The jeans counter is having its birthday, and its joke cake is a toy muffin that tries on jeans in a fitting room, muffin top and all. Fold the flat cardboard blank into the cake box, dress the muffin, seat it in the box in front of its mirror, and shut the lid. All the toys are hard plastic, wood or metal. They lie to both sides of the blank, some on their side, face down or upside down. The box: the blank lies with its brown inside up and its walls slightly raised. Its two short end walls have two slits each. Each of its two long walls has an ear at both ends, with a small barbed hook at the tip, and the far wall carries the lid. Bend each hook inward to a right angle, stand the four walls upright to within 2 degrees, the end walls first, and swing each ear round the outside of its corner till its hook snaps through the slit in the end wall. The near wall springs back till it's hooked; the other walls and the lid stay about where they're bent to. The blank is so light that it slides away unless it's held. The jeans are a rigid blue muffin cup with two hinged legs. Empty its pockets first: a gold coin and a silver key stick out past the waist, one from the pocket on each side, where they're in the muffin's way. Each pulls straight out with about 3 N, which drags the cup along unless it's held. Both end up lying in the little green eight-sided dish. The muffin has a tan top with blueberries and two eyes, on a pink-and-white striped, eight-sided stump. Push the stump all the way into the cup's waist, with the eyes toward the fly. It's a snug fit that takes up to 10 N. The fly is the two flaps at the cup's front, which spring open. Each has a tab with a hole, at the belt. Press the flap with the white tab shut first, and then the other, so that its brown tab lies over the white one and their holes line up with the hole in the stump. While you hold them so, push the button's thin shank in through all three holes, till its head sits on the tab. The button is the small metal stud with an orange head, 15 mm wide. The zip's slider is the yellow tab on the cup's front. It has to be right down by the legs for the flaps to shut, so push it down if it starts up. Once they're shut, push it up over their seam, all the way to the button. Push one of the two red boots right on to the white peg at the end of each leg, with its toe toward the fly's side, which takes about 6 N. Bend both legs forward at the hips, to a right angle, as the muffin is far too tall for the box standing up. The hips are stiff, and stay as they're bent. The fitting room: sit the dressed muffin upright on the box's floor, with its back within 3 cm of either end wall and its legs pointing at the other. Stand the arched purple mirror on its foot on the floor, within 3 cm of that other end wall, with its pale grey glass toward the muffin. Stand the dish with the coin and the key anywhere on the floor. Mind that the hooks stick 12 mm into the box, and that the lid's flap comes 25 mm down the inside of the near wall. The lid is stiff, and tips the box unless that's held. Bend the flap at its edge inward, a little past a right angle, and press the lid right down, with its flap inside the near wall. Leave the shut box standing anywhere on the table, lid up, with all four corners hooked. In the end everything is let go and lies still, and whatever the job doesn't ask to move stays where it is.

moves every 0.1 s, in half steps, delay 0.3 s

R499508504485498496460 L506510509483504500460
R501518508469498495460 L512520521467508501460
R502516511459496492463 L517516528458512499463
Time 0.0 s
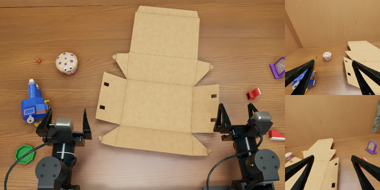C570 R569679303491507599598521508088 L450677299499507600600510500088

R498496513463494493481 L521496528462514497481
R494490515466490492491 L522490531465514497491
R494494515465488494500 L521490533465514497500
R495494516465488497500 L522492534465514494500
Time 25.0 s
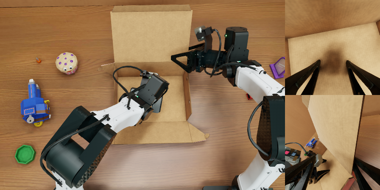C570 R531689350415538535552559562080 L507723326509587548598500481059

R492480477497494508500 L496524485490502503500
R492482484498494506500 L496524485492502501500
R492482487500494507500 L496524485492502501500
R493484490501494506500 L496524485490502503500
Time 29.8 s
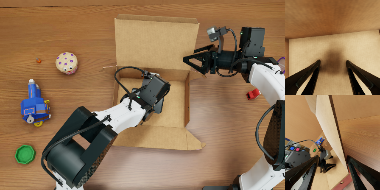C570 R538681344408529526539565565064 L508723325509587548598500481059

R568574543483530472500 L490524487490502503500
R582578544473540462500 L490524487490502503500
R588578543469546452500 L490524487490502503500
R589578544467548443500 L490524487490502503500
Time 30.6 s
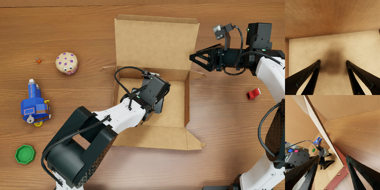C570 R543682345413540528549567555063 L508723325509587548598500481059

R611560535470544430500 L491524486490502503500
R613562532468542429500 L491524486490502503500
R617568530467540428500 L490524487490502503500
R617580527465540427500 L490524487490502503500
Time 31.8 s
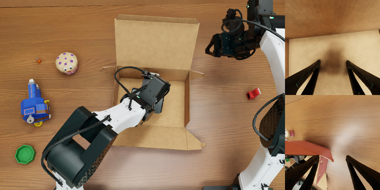C570 R562688350462589524592536513063 L508723325509587548598500481059

R566580499485514466500 L491524486490502503500
R565588493482514467500 L490524487490502503500
R563592489479514467500 L490524487490502503500
R563592489479514467500 L491524486490502503500
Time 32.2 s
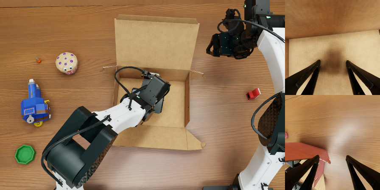C570 R563689352467591526594531511063 L508723325509587548598500481059

R564586488481514468500 L490524487490502503500
R567580487481516468500 L490524487490502503500
R567576487481516468500 L490524487490502503500
R567572490481514468500 L491524486490502503500
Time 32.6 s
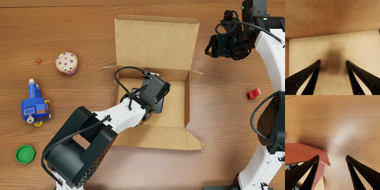C570 R562692353467591526594531511063 L508723325509587548598500481059

R567570490481514468500 L491524486490502503500
R567570490482514467500 L490524487490502503500
R564560491485514469500 L490524487490502503500
R558540493490512473500 L490524487490502503500
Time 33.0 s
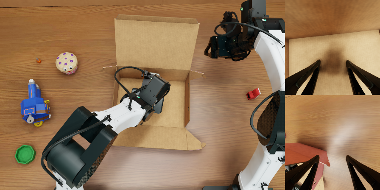C570 R562693352468591525595531511063 L508723325509587548598500481059

R547520500495508476500 L490524487490502503500
R540512503497506480500 L490524487490502503500
R532506501499504484500 L490524487490502503500
R520500503501502488500 L490524487490502503500
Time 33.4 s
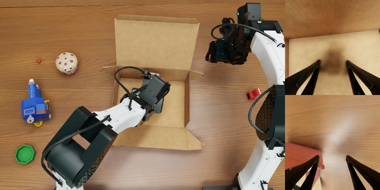C570 R565700351474595519596525506063 L508723325509587548598500481059

R513496502502502491500 L490524487490502503500
R506496502 L490524487490502503500
R500494503 L491524486490502503500
R498494503 L490524487490502503500
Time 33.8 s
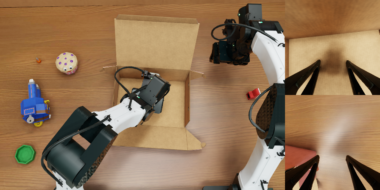C570 R569702351481596519598519504063 L508723325509587548598500481059

R496494502 L490524487490502503500
R496494502 L491524486490502503500
R496494502 L490524487490502503500
R496494502 L490524487490502503500
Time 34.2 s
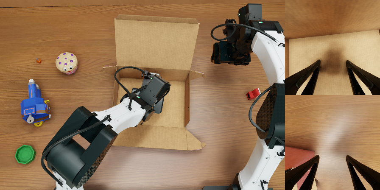C570 R570702351483597519599517503063 L508723325509587548598500481059

R496494502 L490524487490502503500
R499494502 L490524487490502503500
R499494502 L491524486490502503500
R497506490502504501500 L491524486490502503500
R495516476502506501500 L490524487490502503500
R494528461499510502500 L490524487490502503500
R494528451499512502500 L490524487490502503500
R493526452499512502500 L490524487490502503500
R493526452499512502500 L491524486490502503500
R493518465498508499500 L491524486490502503500
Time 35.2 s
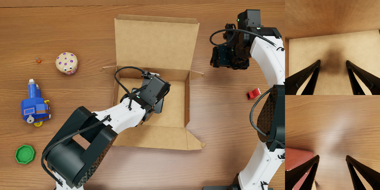C570 R570706348483596520598518500063 L508723325509587548598500481059

R495508476 L490524487490502503500
R490500483500506497500 L490524487490502503500
R486498479501510498500 L490524487490502503500
R481498476501512498500 L490524487490502503500
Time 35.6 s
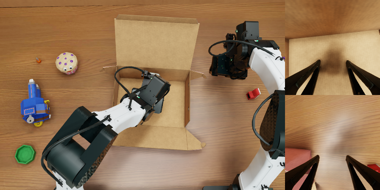C570 R570710343483596520598519494063 L508723325509587548598500481059

R482498474501514498500 L490524487490502503500
R484500475500514497500 L490524487490502503500
R485500474498514499500 L490524487490502503500
R485500474498514499500 L491524486490502503500
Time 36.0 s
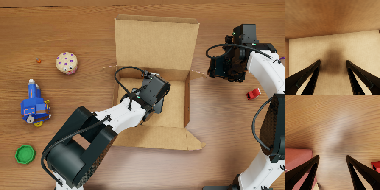C570 R568710341484596522598519489063 L508723325509587548598500481059

R485500474500514497500 L490524487490502503500
R485502474500516497500 L490524487490502503500
R484502475500518497500 L490524487490502503500
R490502480498514499500 L490524487490502503500
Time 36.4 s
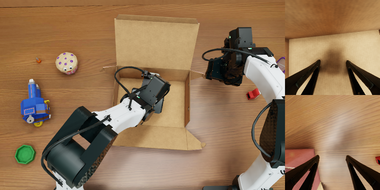C570 R566709338485596523597519482063 L508723325509587548598500481059

R490502480498516499500 L490524487490502503500
R490502480500520497500 L491524486490502503500
R486502479500524497500 L491524486490502503500
R487502480500526497500 L490524487490502503500
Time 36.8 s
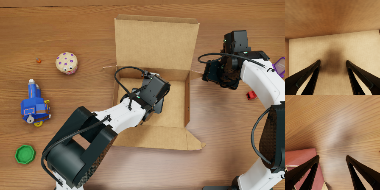C570 R564709336487596523595519475063 L508723325509587548598500481059

R492502484501520498500 L490524487490502503500
R494502485500512500500 L491524486490502503500
R494502488 L491524486490502503500
R493502490 L490524487490502503500
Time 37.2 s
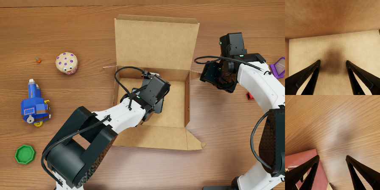C570 R563709335491597525592518464063 L508723325509587548598500481059

R493502490 L490524487490502503500
R493502490 L491524486490502503500
R494502491 L491524486490502503500
R496502495 L490524487490502503500
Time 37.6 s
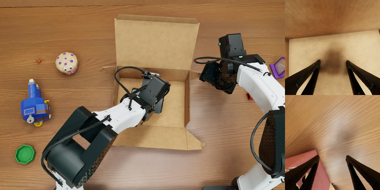C570 R562709334491596525590518460063 L508723325509587548598500481059

L491524486490502503500
L491524486490502503500
L490524487490502503500
L490524487490502503500
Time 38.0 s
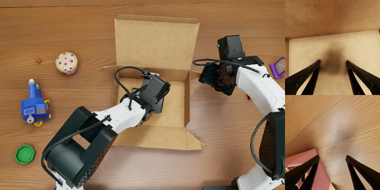C570 R562709333492597525590518460063 L508723325509587548598500481059

L490524487490502503500
R511500496 L490524487490502503500
R522500491 L491524486490502503500
R529498494500496500500 L491524486490502503500
R534496501502490501500 L490524487490502503500
R533494522502478504500 L490524487490502503500
R526492539502464507500 L490524487490502503500
